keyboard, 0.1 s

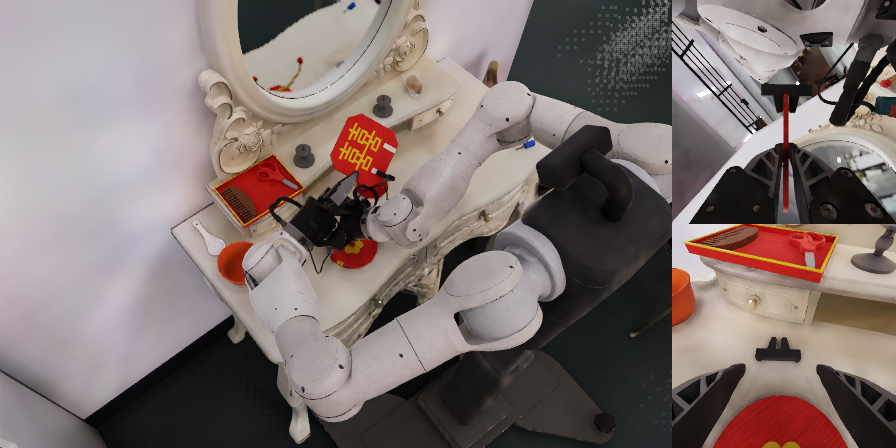R -22 1176 716, -67 64 37, 49 0 87, 74. L 29 941 696, 66 -26 71, -27 80 54, 5. Camera 1357, 0 85 52, 100 0 0

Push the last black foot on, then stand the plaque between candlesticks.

R> d1 w1 L> x5
